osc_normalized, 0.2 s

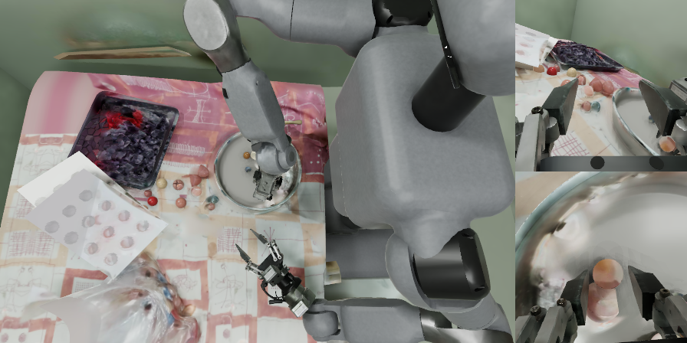R 231 -43 25, 7 4 -100, 95 -30 5, 42. L 294 144 161, 69 -72 -2, -70 -67 25, 61. Camera 261 208 1064, 0 -29 -96, -100 1 0

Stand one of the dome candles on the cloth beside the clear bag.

[0.000, 0.000, 0.000, 0.000, 0.000, 0.000, 0.17, 0.000, 0.000, 0.000, 0.000, 0.000, 0.000, -0.37]
